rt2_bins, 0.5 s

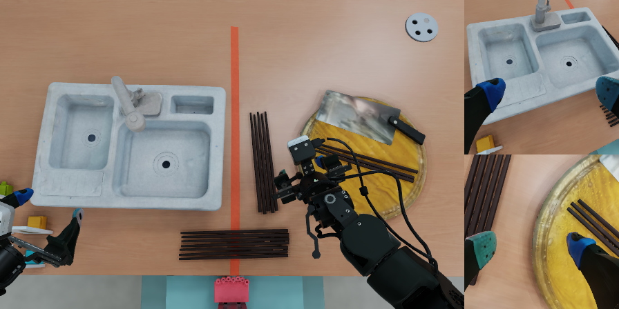R 315 -153 63, 53 8 -84, 34 -93 13, 68. L 224 300 232, 79 -36 -50, -36 -93 11, 92. Camera 150 1 869, 24 -1 -97, -1 -100 0

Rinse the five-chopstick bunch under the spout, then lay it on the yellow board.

0 128 177 119 147 140 76 65 128 128 128 128 128 128 0
